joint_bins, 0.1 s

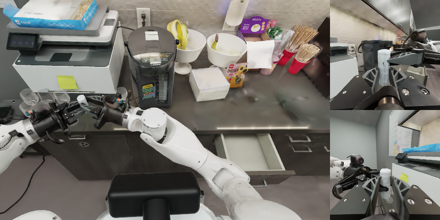R joints -53 -78 39 -107 40 27 4, 422 241 261, 39 92 1, 92 -39 0, 17. L joints 12 6 8 -106 -85 -21 -45, 424 246 235, 56 -83 0, -83 -56 0, 17. Camera -5 1 756, 61 -6 -79, -5 -100 4

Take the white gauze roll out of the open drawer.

128 128 128 128 128 128 128 146 128 128 128 128 128 128 128 0
